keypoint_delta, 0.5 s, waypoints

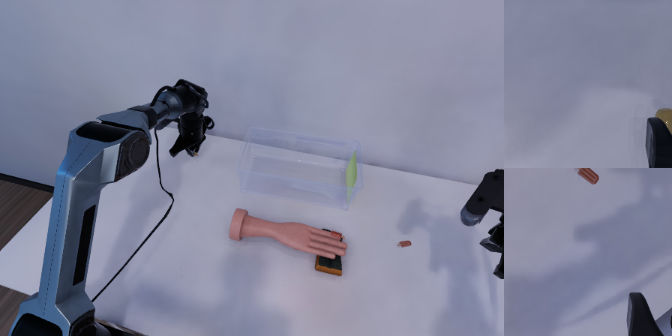R 420 425 217, 13 94 31, 69 -31 65, 18. L -180 556 578, -16 97 17, 53 -6 84, 12. Camera 603, 0 74 67, 100 0 0

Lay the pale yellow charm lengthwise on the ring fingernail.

R500500500497501497503499503 L591420451549494511532497545
